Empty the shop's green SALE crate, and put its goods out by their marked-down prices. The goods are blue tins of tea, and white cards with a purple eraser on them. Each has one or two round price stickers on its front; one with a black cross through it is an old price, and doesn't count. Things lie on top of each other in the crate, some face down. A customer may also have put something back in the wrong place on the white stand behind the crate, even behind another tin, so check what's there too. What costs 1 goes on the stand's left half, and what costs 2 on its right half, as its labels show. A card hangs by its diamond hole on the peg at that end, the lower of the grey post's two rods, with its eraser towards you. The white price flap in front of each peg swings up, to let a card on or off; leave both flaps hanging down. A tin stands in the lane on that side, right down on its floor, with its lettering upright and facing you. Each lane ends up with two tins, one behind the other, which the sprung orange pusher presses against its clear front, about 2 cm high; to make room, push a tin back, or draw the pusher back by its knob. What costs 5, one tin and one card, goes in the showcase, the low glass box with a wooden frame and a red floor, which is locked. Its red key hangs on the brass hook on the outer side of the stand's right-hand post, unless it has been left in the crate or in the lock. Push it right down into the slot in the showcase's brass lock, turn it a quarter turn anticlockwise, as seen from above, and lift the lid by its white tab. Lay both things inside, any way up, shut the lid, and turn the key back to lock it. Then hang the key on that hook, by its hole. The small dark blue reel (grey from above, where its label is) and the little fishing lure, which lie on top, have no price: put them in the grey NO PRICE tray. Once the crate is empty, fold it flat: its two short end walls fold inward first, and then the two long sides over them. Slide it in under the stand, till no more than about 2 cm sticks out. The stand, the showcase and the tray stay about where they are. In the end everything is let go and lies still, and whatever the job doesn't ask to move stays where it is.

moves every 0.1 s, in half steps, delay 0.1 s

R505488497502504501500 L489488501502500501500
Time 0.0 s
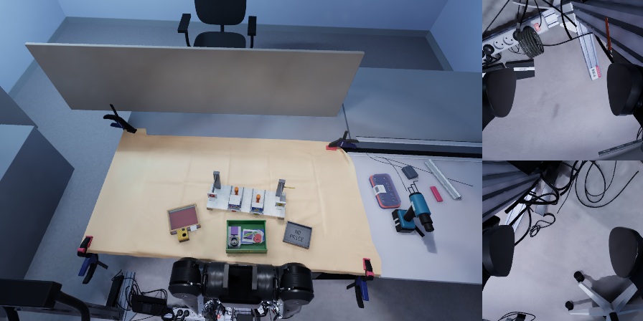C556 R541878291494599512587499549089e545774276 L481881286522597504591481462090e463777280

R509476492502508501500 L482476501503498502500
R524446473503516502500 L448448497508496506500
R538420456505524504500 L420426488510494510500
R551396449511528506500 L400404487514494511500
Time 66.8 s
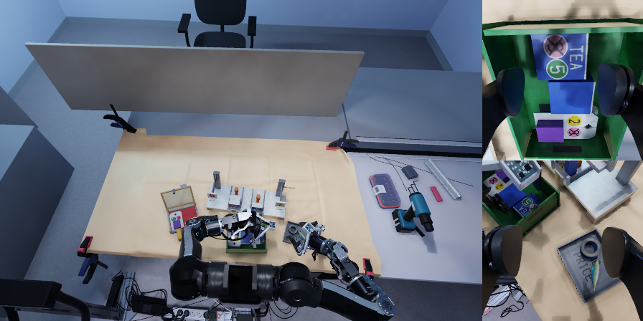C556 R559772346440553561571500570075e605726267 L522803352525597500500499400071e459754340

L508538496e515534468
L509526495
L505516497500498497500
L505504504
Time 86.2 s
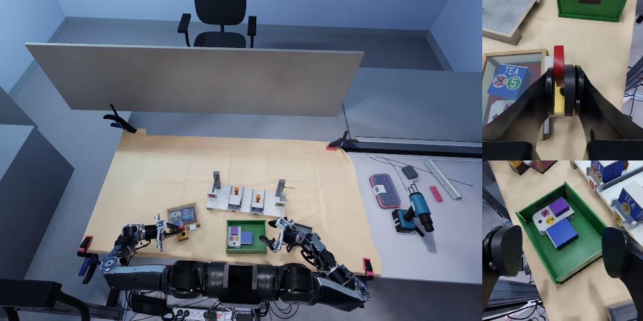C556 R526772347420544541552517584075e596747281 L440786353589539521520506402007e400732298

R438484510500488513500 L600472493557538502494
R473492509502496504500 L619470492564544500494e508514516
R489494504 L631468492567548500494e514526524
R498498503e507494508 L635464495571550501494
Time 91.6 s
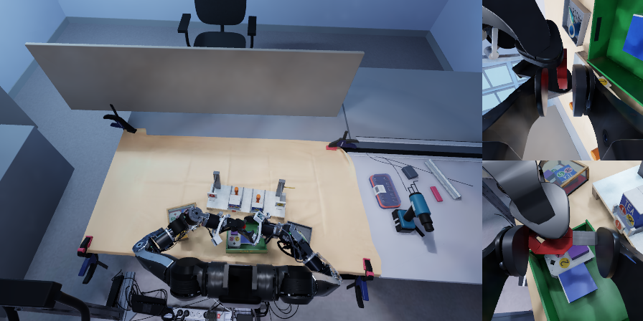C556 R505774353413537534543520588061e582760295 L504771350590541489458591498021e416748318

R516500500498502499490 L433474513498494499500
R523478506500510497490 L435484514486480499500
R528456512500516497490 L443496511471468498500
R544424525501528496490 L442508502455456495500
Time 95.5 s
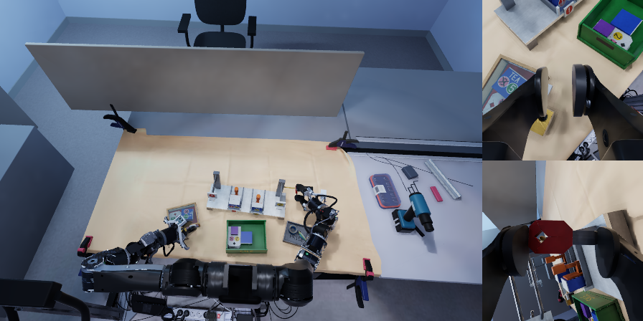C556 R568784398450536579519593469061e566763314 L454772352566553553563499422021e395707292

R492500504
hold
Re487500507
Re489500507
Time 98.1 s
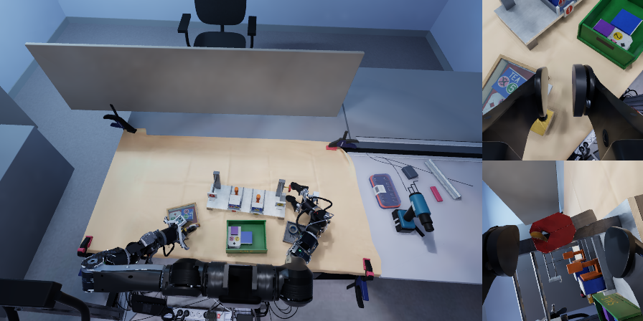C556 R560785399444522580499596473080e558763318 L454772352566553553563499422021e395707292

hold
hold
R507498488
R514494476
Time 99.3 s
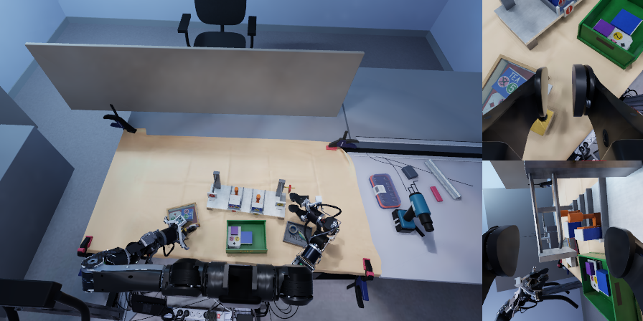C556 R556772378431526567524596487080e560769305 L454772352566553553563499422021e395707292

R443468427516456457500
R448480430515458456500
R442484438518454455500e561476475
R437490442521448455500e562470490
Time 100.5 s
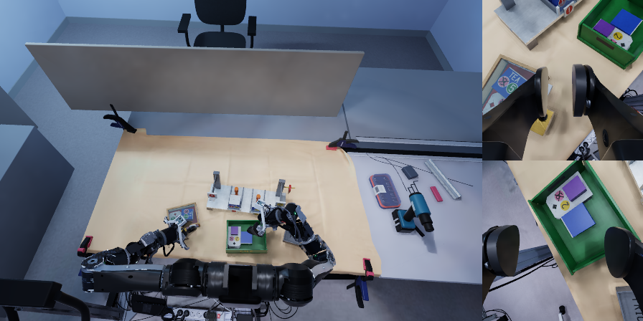C556 R516772351441580507550529582080e577756314 L454772352566553553563499422021e395707292

R427570524524436457500
R425574527521438461500
R437562521515452468500
R447548512510462477500e444472550
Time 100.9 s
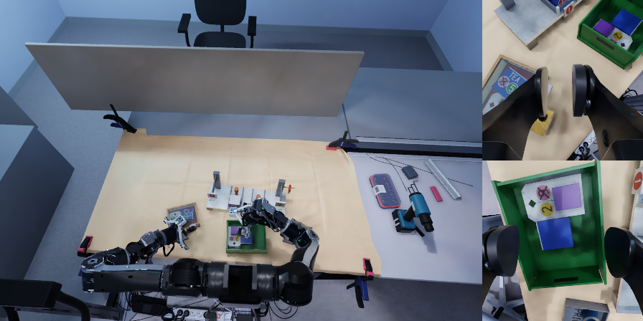C556 R504786356466594501515505599080e565752329 L454772352566553553563499422021e395707292

R468538505507480488500e477470535
R489532507505492494500
R499518504
R502508501
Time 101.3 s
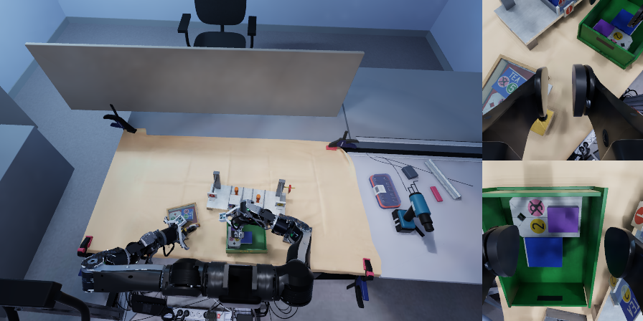C556 R498793358474596501503500600080e558749335 L454772352566553553563499422021e395707292

R498504496
R498504496
R498504496
R500502497
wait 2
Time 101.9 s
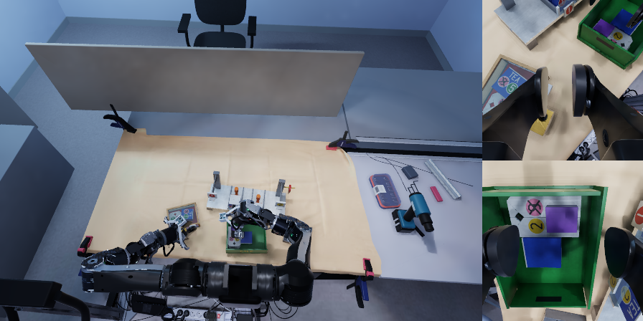C556 R498793358474596501502500600080e558749335 L454772352566553553563499422021e395707292

R498510496498498499473
R498520493498498499473
R494534495498500499485
R492546491e492508497
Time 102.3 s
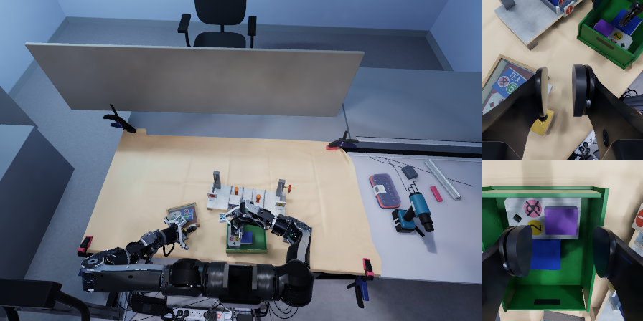C556 R498796358474597501501499600056e557750335 L454772352566553553563499422021e395707292

R492546491e491508495
R496538499
R496526502500502500500
R498516499
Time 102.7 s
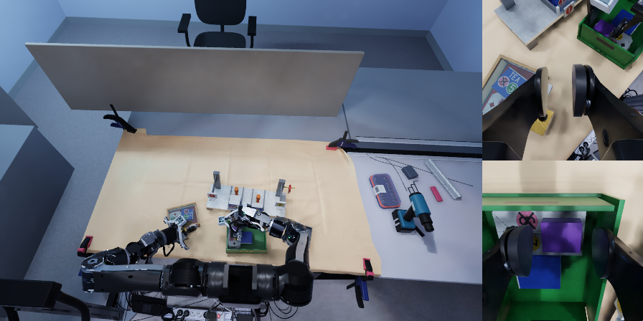C556 R497803358474597501502500600055e556751334 L454772352566553553563499422021e395707292

R500510497
R503506500
R503506500
R503506500
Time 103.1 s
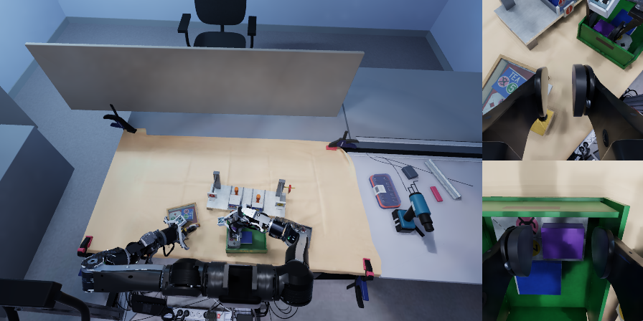C556 R496804358473596500501500600055e555752333 L454772352566553553563499422021e395707292

R503504500
R503504500
R504504501
R504504501
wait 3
R500500500501500498473
R500500500501500498473
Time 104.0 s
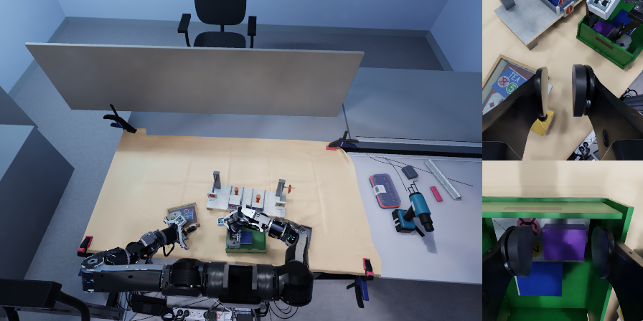C556 R496805358474597501502500600049e555752333 L454772352566553553563499422021e395707292

R497498498499498502485
R497498498500498503491
R500498500500500500491
R498498499500500500491
R500484500
R500472500
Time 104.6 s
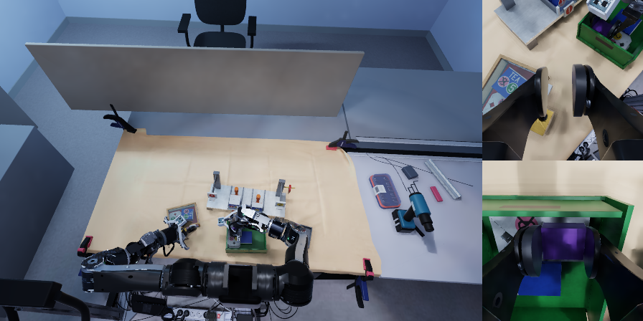C556 R496805358474597501501500600037e555752333 L454772352566553553563499422021e395707292

R499450502
R501434508
R516430512509520507490
R531438512513538513490
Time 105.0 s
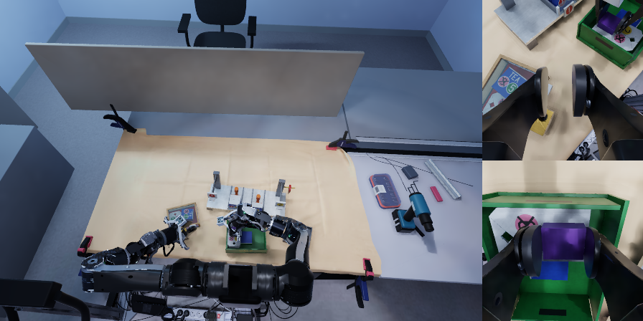C556 R496797356474596500503501600037e558750334 L454772352566553553563499422021e395707292

R557456505513552516490
R571472501515564517490e589498456
R578480496515570520490e592498443
R582476496517572521490
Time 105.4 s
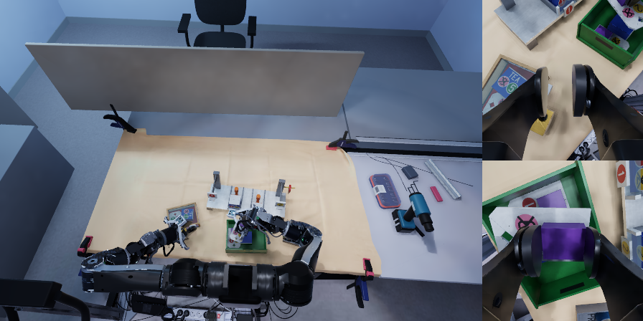C556 R506787358467591523543493590037e570750328 L454772352566553553563499422021e395707292

R580478492515572522490
R579478494515574522490
R576484491516572525490
R572488491516572528490
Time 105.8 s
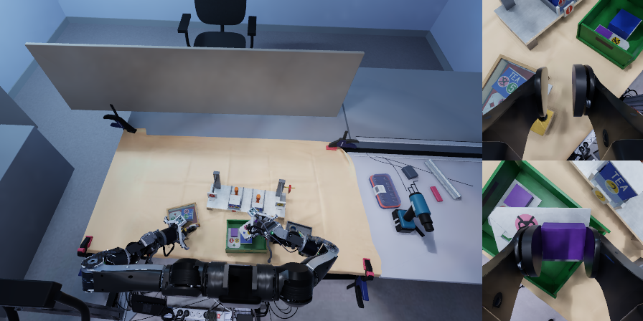C556 R521782357472581551584495554037e582753313 L454772352566553553563499422021e395707292

R566498488513570531490e483568364
R555506485513568538490
R542522480513566548490
R537532479513564551490
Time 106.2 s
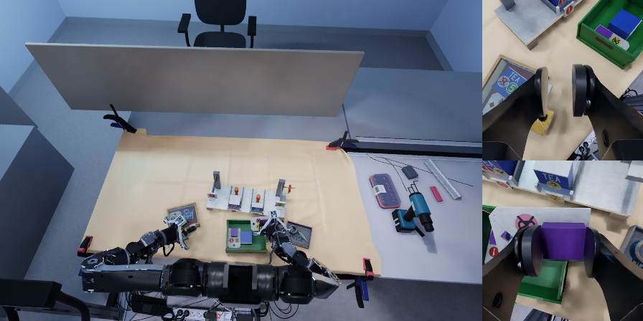C556 R533780358485566573599513509037e578762290 L454772352566553553563499422021e395707292

R535540482513562551490e386538358
R534544483514560552490e362526375
R528544484515558555490
R528542487514558552490
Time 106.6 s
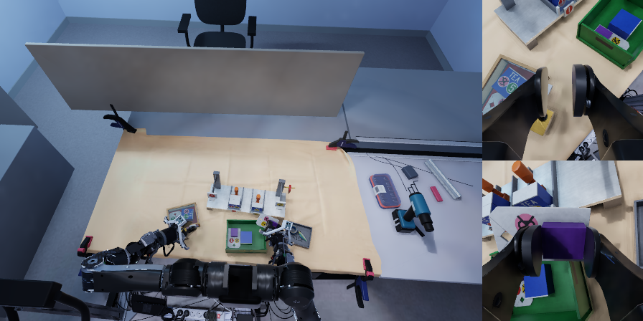C556 R539785357496550586584548476037e558769265 L454772352566553553563499422021e395707292

R526538490515554548490
R526536493515552548490
R526534493515552548490
R528532494518552545490e442496499
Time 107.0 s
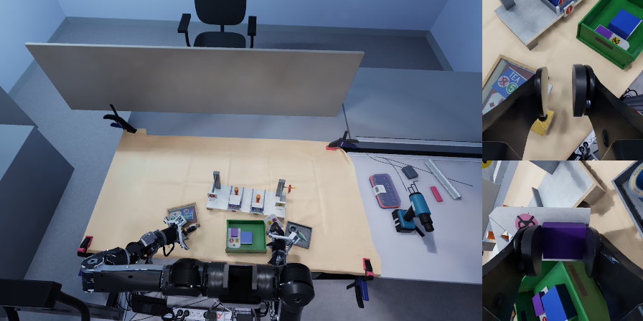C556 R545791356513541590550576459037e539769257 L454772352566553553563499422021e395707292

R520526498514542537490e473498504
R514522501508528525490
R508506516507514513490
R505498529503506505490
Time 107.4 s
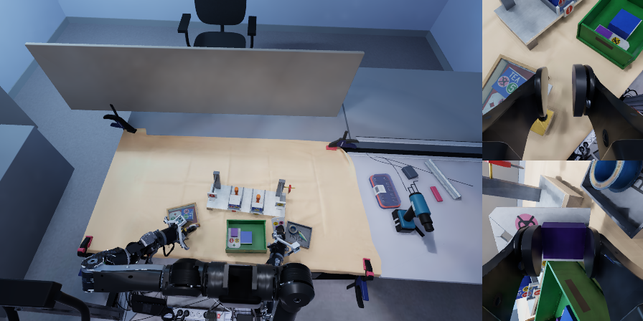C556 R548797356527539588520587456037e532769257 L454772352566553553563499422021e395707292

R507492526e527512521
R504492514e528508510
R501496506
R502496504
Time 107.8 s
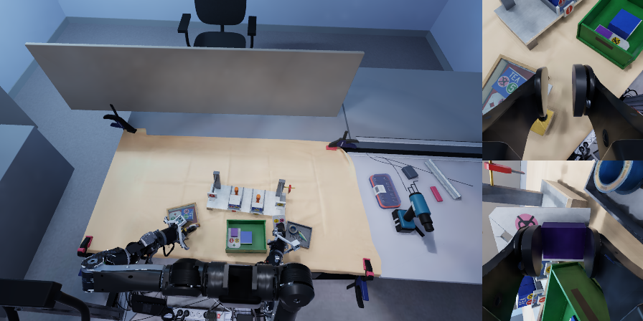C556 R549796359529538588517588456037e534770260 L454772352566553553563499422021e395707292

R502496504
R502496504
R502496504
R502498504
hold
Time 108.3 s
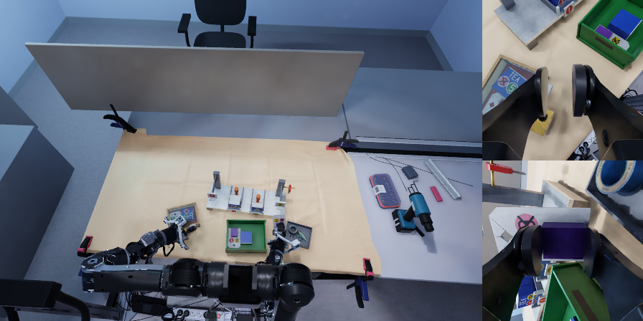C556 R549796359529537588517588457037e534770260 L454772352566553553563499422021e395707292

hold
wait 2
R503500515
R506500531
R509496550
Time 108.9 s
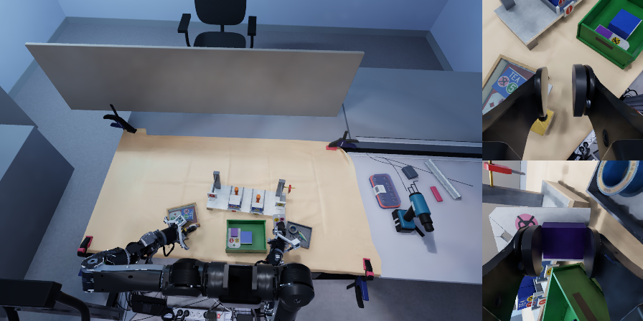C556 R549796361529538588517588456037e535771262 L454772352566553553563499422021e395707292

R508496560e528518558
R508484547e526512544
R505472529
R499472502
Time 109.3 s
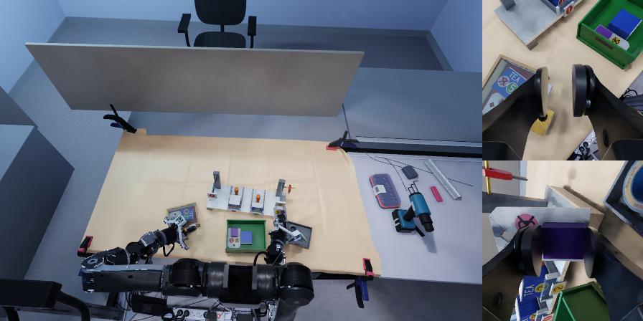C556 R551796369530539587517588455037e538773270 L454772352566553553563499422021e395707292

R494476485
R492482468
R491490454
R492482471504498501490
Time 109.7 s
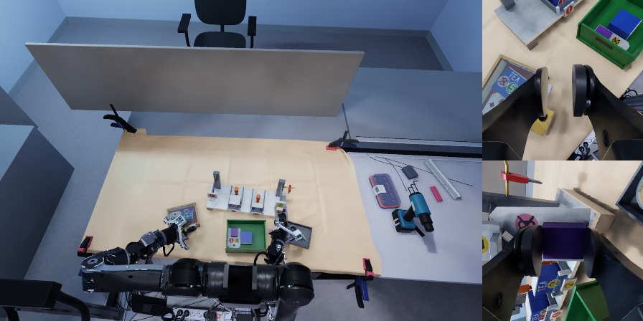C556 R551791367530537588517589457037e538773268 L454772352566553553563499422021e395707292

R495476491510498500490
R496478512510500500490
R495484522508500499490
R496488517e510504513
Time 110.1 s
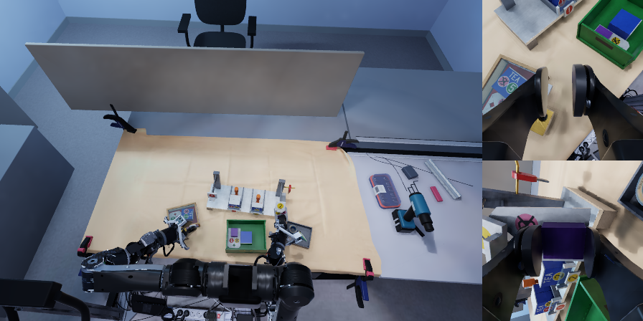C556 R550788366529534590517590460037e538772265 L454772352566553553563499422021e395707292

R498492509e511502506
hold
hold
hold
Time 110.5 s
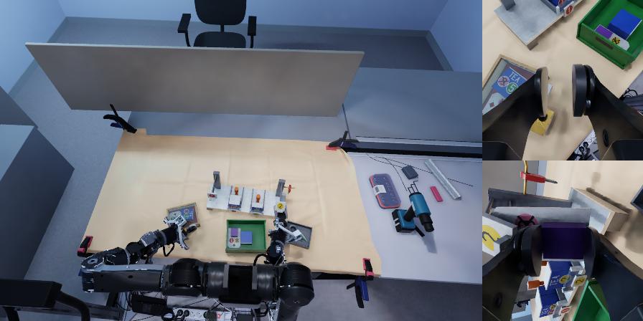C556 R550786367529531590518591463037e539773267 L454772352566553553563499422021e395707292

hold
R500498510
R501496521
R501496524
R501500521502498501490
R502504520507498501490
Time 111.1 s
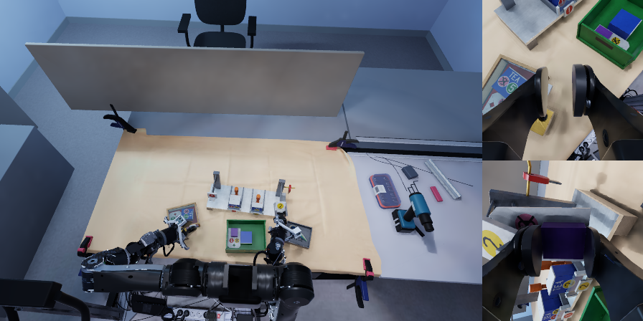C556 R550786371529531591518591463037e539774270 L454772352566553553563499422021e395707292

R504504521511500499490
R503504522514500498490
R501502524517500498490
R501504521517500498490
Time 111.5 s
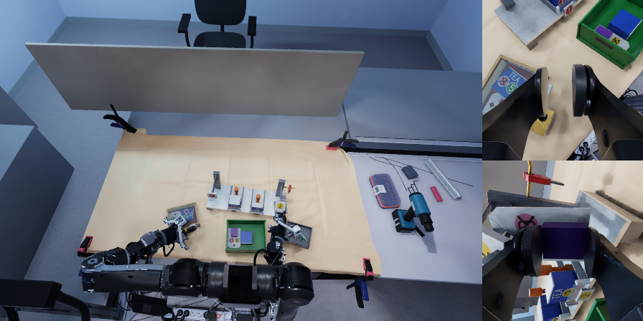C556 R550787374529524593519593470037e540774273 L454772352566553553563499422021e395707292

R500506516514500498490
R501504508508500499490
R499502504
hold
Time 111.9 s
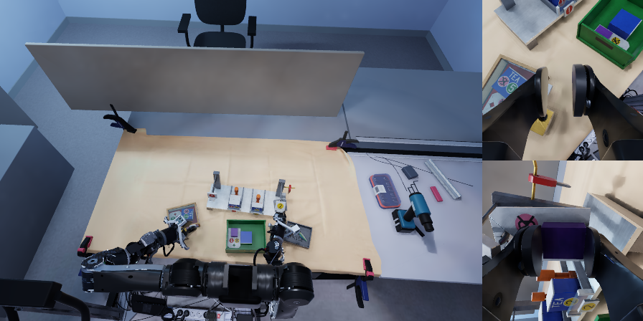C556 R551788377529516594519596478037e540774275 L454772352566553553563499422021e395707292

Re508500499
Re508500499
hold
hold
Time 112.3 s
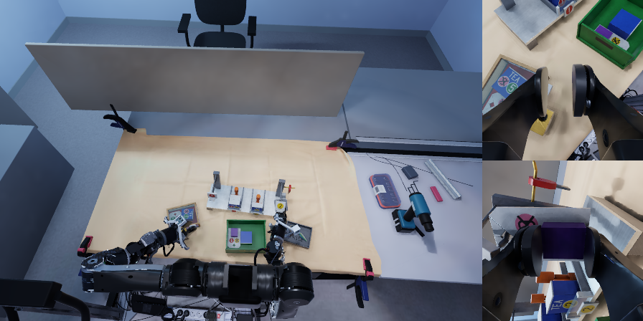C556 R551788377530516594520595478037e541774275 L454772352566553553563499422021e395707292

hold
R500500500499498502514
R500500500500498500510
R501500498500500500506
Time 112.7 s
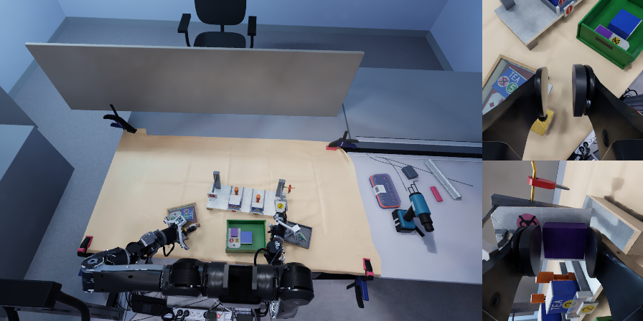C556 R551789377530517594519595477043e541774275 L454772352566553553563499422021e395707292

hold
hold
hold
R494494485
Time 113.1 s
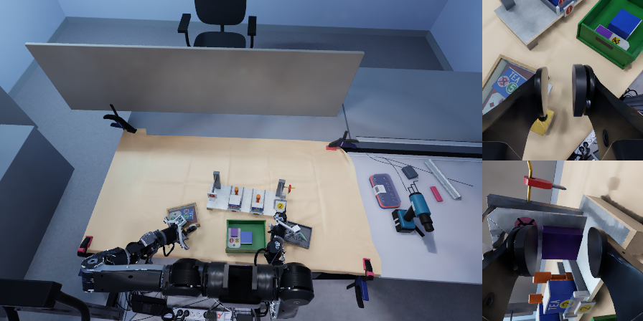C556 R552789377530517594519595476046e541774274 L454772352566553553563499422021e395707292

R490490471
R481486447
R479486427
R484484418489490494500
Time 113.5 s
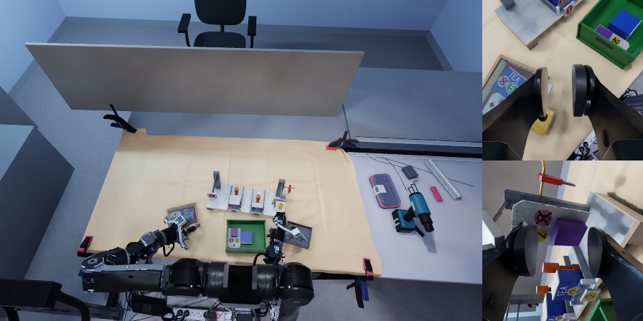C556 R549785371529514595520596479046e542773269 L454772352566553553563499422021e395707292

R491480418483478489500e553468417
R502468453482466483500e581476450
R507464485481460479500
R513464523487468482500
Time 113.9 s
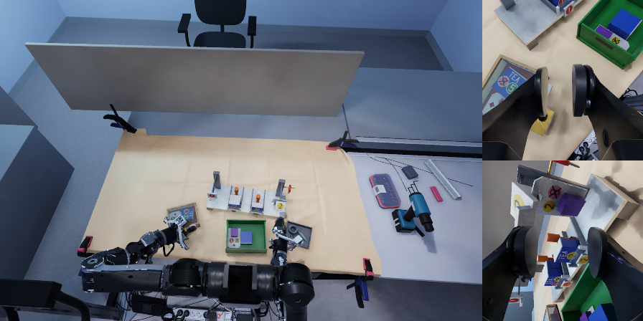C556 R546779359513522597531592475046e549769258 L454772352566553553563499422021e395707292

R515470548491476485500
R511490557496488492500e501520560
R511506557e469524552
R508528542
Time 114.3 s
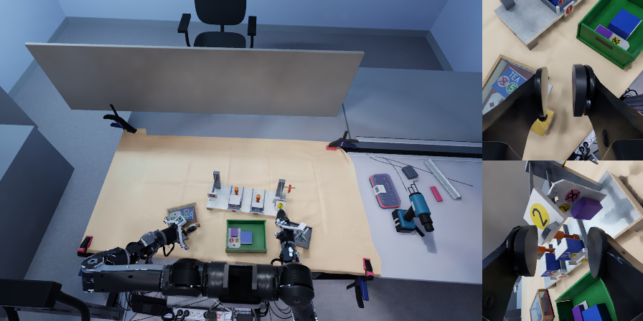C556 R548775367500527596543587476046e559770265 L454772352566553553563499422021e395707292

R503538528
R506534518
R506524515e479508514
R503508502e479504501
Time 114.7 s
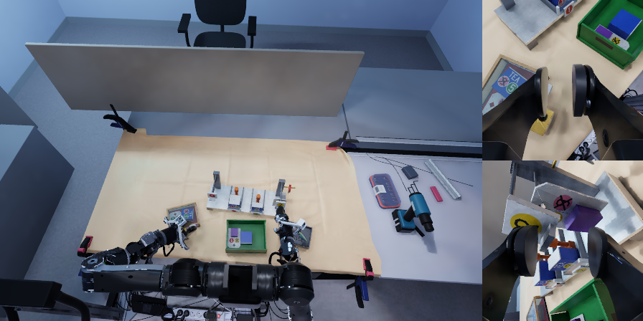C556 R548780372500527596542587476046e555772270 L454772352566553553563499422021e395707292

R503502490
R503504490
R503508492
R504508495
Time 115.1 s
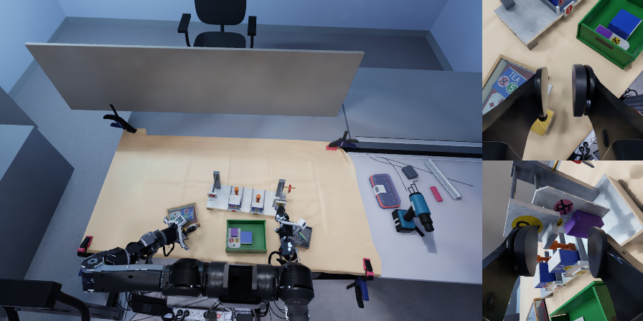C556 R549780372501526597542587476046e553772270 L454772352566553553563499422021e395707292

R504508495
R502508497
R500506497
R500504497
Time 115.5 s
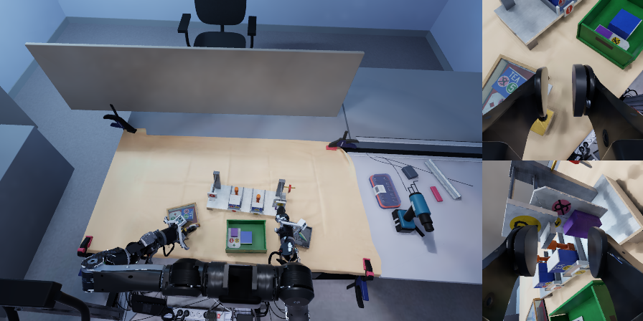C556 R549780372501526596542587476046e553772269 L454772352566553553563499422021e395707292

hold
hold
hold
hold
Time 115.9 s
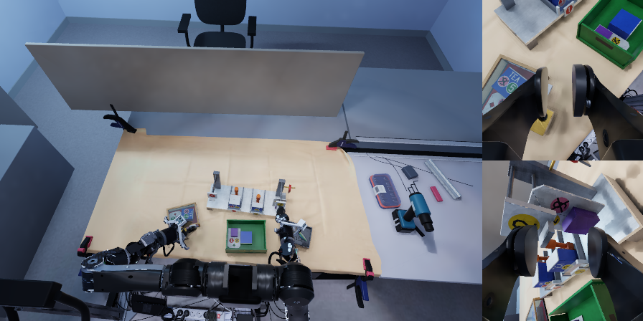C556 R549781371501527596542587475046e553772269 L454772352566553553563499422021e395707292

hold
hold
hold
hold
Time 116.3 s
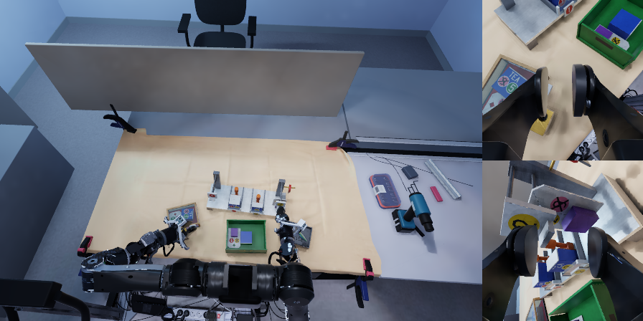C556 R549781371501527596542587475046e553772269 L454772352566553553563499422021e395708292

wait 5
R502496488 L509506502498504506528
R500492477 L519512502497508510528
R499492469 L545516508496518515515
R501494467 L567522510493526522500
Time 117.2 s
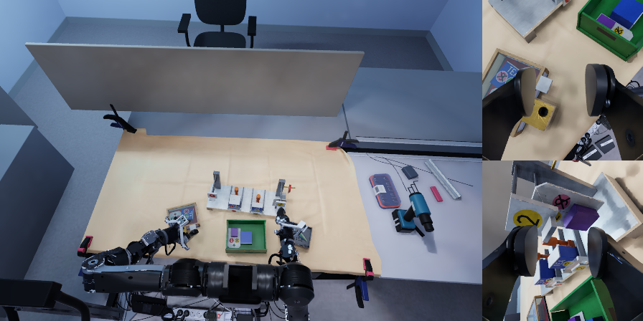C556 R549779369501526596542588476046e553772267 L454775351563561548560501420048e396712293

R501498480 L593524518493534528500
R502500491 L612526523493542531500
R503498500 L630524532493546531500
L636524532492548532500
